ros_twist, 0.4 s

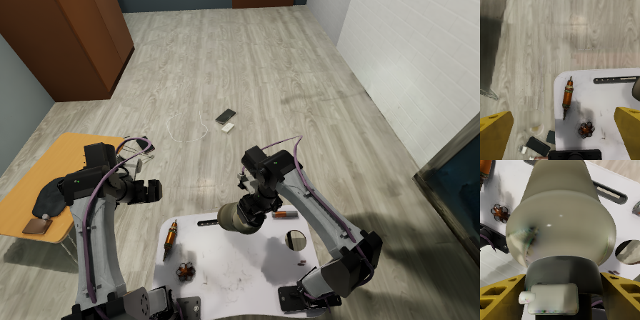R 205 -69 235, -5 25 -97, 42 -88 -24, 64. L 276 273 296, 43 -2 -90, 1 -100 2, 94. Camera -92 -10 881, 62 -4 -78, -9 -100 -2

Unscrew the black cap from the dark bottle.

right_twist: {linear: {x: 0.014, y: 0.000, z: 0.002}, angular: {x: 0.07, y: 0.24, z: -0.66}}
right_gripper: {position: 0.023}
left_twist: {linear: {x: -0.006, y: -0.048, z: -0.036}, angular: {x: -0.17, y: -0.17, z: -0.19}}
left_gripper: {position: 0.094}
